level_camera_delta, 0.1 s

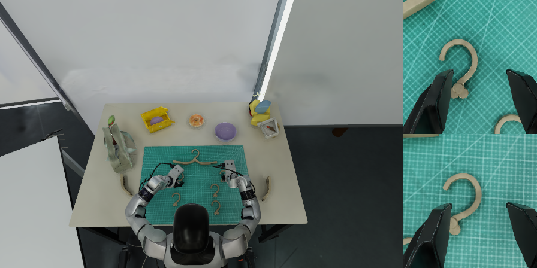R 145 1136 480, -5 83 55, 100 -1 9, 51. L -118 1136 450, 40 82 40, 72 -2 -69, 51. Camera 1179, 0 84 55, 100 0 0

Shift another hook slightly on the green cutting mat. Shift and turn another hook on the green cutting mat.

R503498503501501500501 L498499505501500501501
